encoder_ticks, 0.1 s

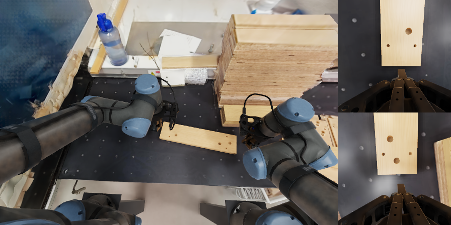R joints -72 -75 -146 -47 94 -62, 318 -322 60, 2 6 -100, 98 -18 1, 0. L joints -101 -94 -128 -47 86 86, 384 75 59, -1 -7 -100, -99 14 0, 0. Camera 78 4 742, 48 4 -87, 5 -100 -1
1229,1193,386,1516,3112,1340,0,900,974,586,1513,3027,3030,0

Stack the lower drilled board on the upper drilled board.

1235,1187,387,1516,3109,1342,0,904,973,582,1518,3028,3041,0
